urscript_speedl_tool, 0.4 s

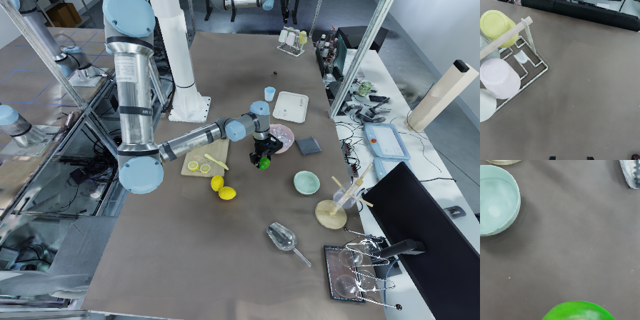R 122 852 592, 13 97 -18, -78 -1 -62, 71. L 362 698 1850, 19 98 -5, 12 -7 -99, 30. Camera 1008, 0 81 58, 100 -1 0

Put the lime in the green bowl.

speedl(in_tool([0.190, -0.207, 0.112, -0.03, 0.16, 0.08]), a=5) # right
rq_move(166) # right
speedl(in_tool([0.000, 0.000, 0.000, 0.00, 0.00, 0.00]), a=5) # left
rq_move(169) # left
